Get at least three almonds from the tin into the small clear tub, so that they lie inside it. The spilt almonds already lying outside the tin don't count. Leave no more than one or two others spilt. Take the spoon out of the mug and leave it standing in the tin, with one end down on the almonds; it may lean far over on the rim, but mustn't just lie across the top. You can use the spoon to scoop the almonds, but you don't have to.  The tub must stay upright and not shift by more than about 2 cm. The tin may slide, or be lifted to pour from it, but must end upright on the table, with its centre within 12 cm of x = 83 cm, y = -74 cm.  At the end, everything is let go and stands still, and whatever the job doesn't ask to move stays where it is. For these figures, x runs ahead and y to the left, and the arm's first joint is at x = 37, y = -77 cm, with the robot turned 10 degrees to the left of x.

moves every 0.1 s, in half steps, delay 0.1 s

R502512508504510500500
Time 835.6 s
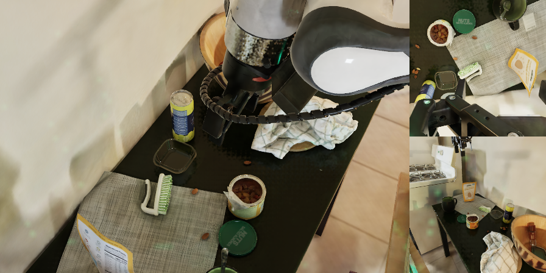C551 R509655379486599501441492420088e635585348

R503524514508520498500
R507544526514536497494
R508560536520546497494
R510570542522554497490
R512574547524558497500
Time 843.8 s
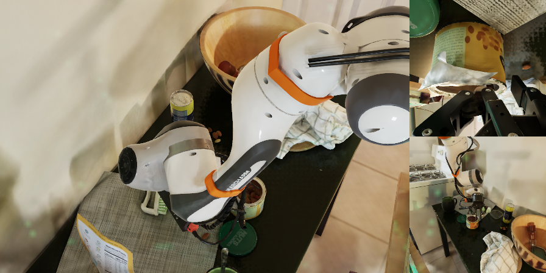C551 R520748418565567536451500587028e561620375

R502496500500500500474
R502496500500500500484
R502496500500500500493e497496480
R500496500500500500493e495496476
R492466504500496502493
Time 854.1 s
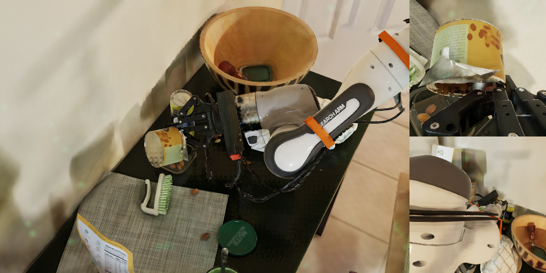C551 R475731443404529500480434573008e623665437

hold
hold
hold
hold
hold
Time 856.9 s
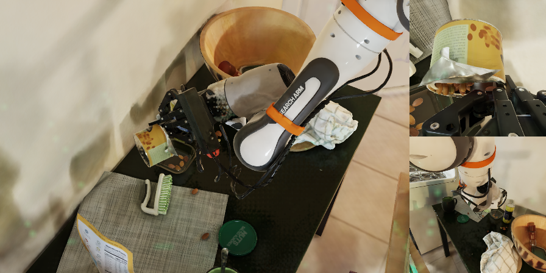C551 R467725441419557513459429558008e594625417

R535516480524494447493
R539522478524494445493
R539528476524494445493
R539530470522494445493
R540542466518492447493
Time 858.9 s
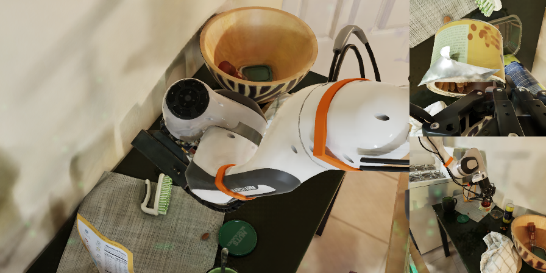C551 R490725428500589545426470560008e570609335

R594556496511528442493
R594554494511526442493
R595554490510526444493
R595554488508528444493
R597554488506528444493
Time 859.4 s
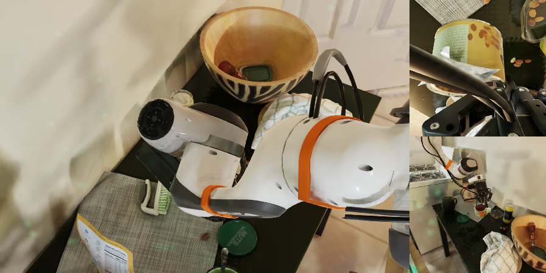C551 R504730424530584545435484575008e565617329

R595554486504530444493
R572552491502520456493
R564560493500518458493
R562566493498518460493
R554562492494514464493
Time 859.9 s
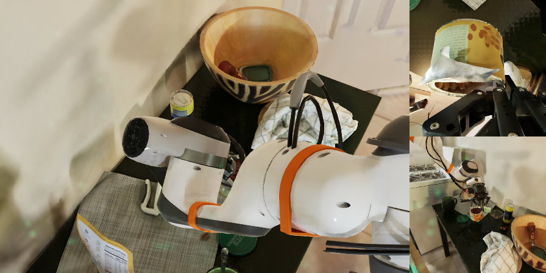C551 R515733421554573541448490585008e560626326

R546568496493508470493
R540570496491504476493
R538572494491502478493
R538570492489502477493
R538566494489500479493
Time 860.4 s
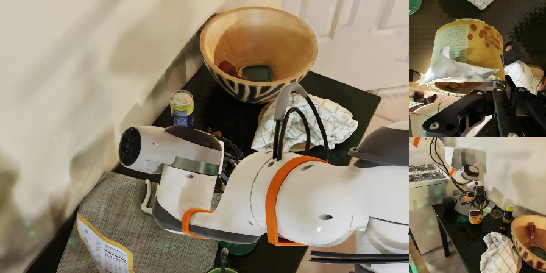C551 R517737421559570540451491587008e557631326

R536560494489500479493
R536560496489500479493
R534562496489500481493
R534566498489500481493
R534562498489500481493
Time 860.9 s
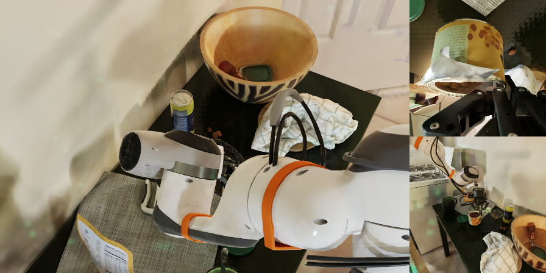C551 R517740421559570539452492587008e557632326

R534558500489498481493
R534554500489498481493
R534552498489498481493
R532552497489498481493
R534552498489498481493
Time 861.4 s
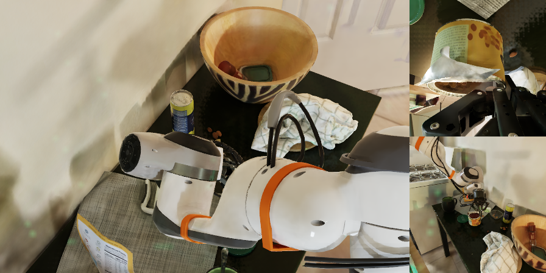C551 R517741420560570539452492587008e556633327

R532544501491498482493
R524528503493498486493
R512512503494496490493
R504502498496498496493
R504500496
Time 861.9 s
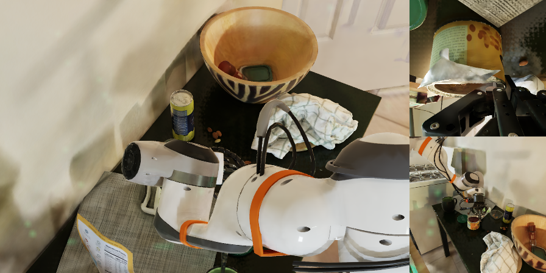C551 R521747421564567537451499587008e553638328

R506500494
R506500494
R504500496
R504500496
R504500498500500500521
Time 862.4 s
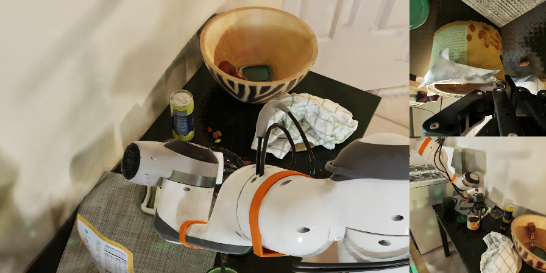C551 R521747421565567537451500587008e553638328

R504498498500500500521
R504498498500500500520
R500496500500500500511
R498464498
R496432494
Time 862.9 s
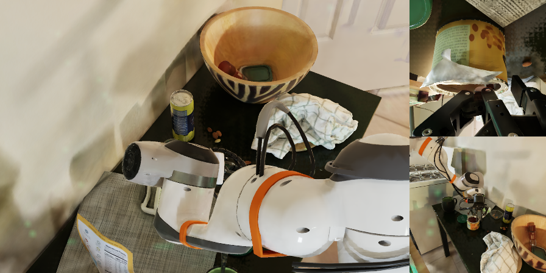C551 R522747420565567536451501587029e554637328

R486402461490504508500
R475384427477508517500
R469380395467512523507
R467382376459516528507
R468396364457516528509
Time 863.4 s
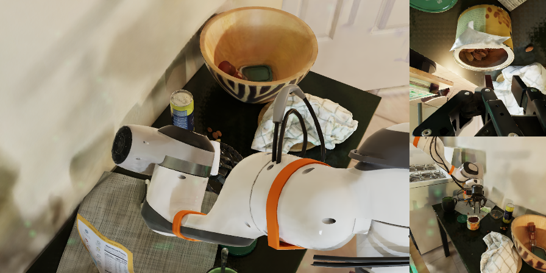C551 R518733411563572529454505589033e559629326

R468408358459516528500
R467430352463516526500
R467448346467516523500e567416529
R465462344471516521500e559430527
R463472342473516519500
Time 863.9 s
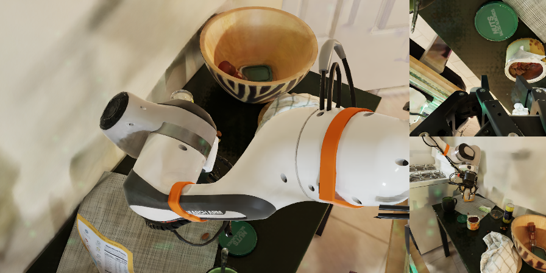C551 R510719385553585506458520589039e569612329

R466476356477516517500
R470476373479516515500
R484478417487514511500
R494482456492512508500
R501486484496512504500
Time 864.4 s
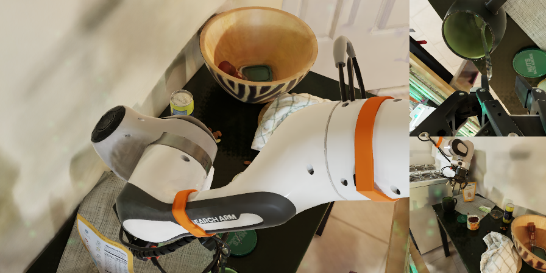C551 R503717362545589492460529587039e575607329

R502490494498512502500
R502492498500510502500
R500490498500510502500
R498490498500508502500
R498492498
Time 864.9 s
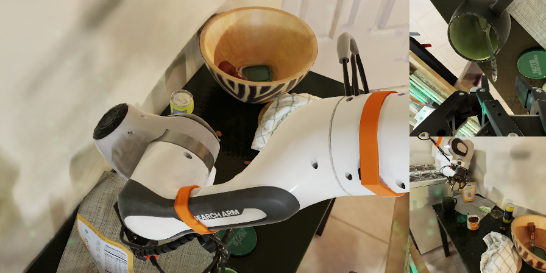C551 R504716360545589489462529588039e576606330

R498496500
hold
R500504504
R500506506
R500506506
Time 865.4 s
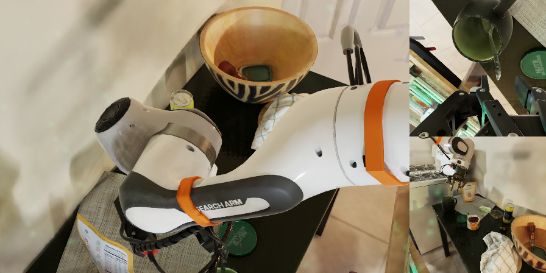C551 R503715359544589487465530588039e577604332

R500504506
R500502506
R498500504
hold
hold
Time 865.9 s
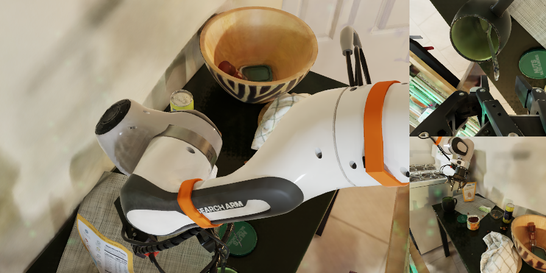C551 R504715360544589488464530588039e577605332

hold
R508520498
R516534495498500500500
R520544493
R522546491496500500494
R517542489496500502494
R513536489496500502495
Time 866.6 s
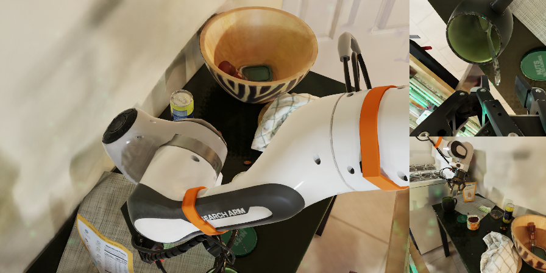C551 R506720360544589489464529589035e577605331

R509530488
R507526488
R504524490
R504524490
R504526492
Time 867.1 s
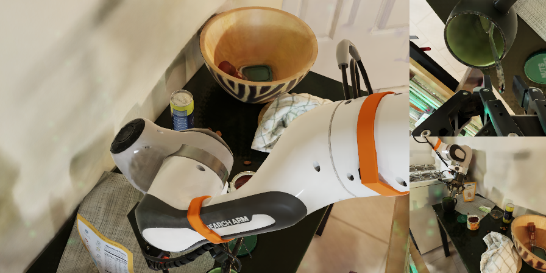C551 R509724359544589489464529589032e577605331

R502522492
R500518494
R498512496
R496510496
R496508498
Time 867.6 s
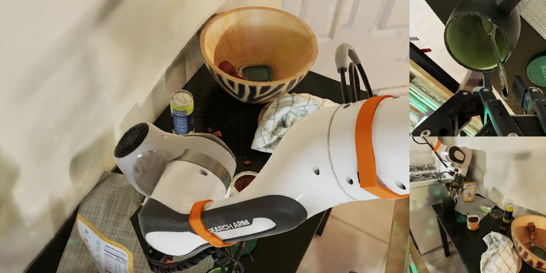C551 R509727358544589488465530589032e577605330

R498506502
R498502504
R498498504
R498496502
R498496500
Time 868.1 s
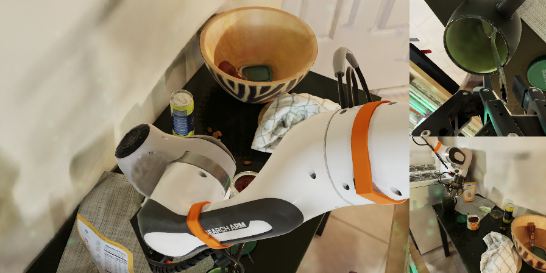C551 R509728358543589487464531588032e576606329

hold
hold
R500498500500502500468
R500498500500502500468
R500498500500502500470
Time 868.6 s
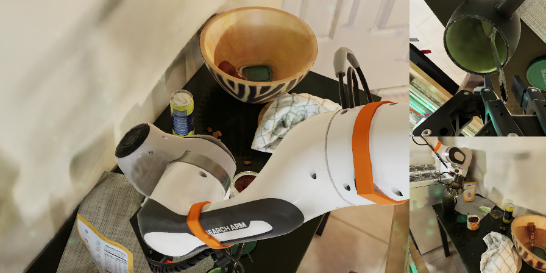C551 R509728358543589487464530588025e576606329

R500498500500500500481
R500498498500500500491
R500498498500500500495
R502472504500500500495
R501446512500500500495
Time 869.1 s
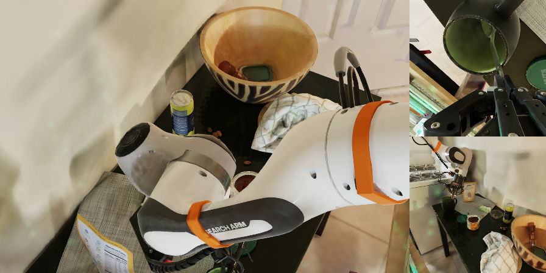C551 R509727358543589487464530588006e576606329

R503416514
R507392514
R510364508
R512344503
R520340507498506500495
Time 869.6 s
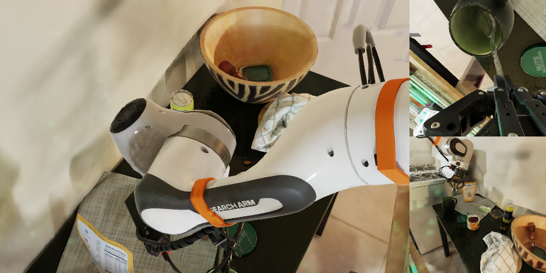C551 R508714361542590488462530588006e581601332

R527344515498508502495
R552394550495518512495
R575440579493528520495e653422703
R594486596487534525495e687440763
R602512597481536533495
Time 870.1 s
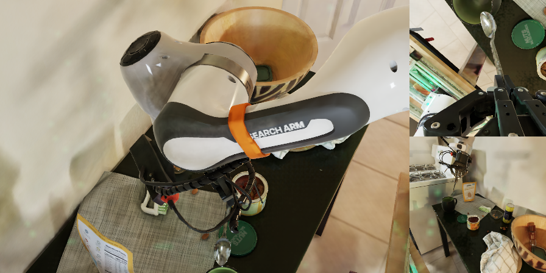C551 R512694373538592489468524592006e595592346

R594522582474532539495
R577520567470528545495e701506699
R559516567470526545495e678516646
R555522578478524541495
R554536592489522534495
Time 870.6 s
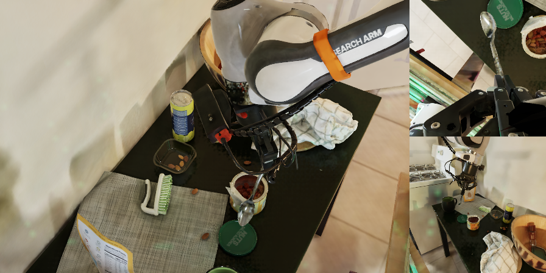C551 R530701396520595476483528594006e619587376

R554548598493518530495e575514535
R553554604495516526495e549510520
R553556610497514524495
R544550598497514520495
R536542586497512518495
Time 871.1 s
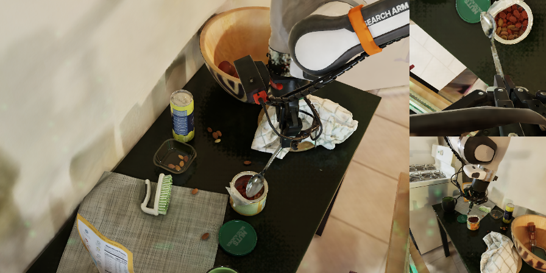C551 R543712418500595469491531595006e632590384

R518524553499508512495
R501512528502502508495
R490502510502500506495
R486498503
R488498503
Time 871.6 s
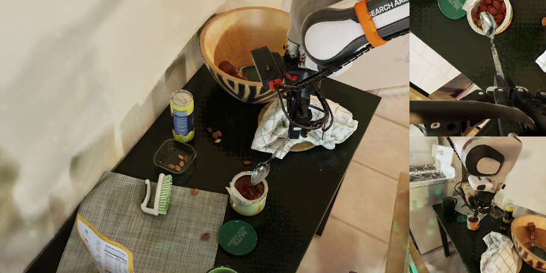C551 R546715424495595468493532595006e633590385

R492498506
R494500506
R498500504
hold
hold
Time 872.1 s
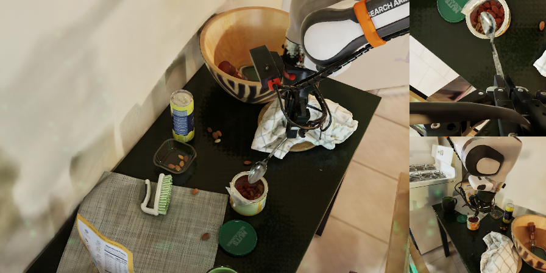C551 R545715424494595469493531595006e633591386

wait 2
R502524502498500504495
R506546506494500508495
R506564504491500514495
R502568502489500516495
R492562494487500517495
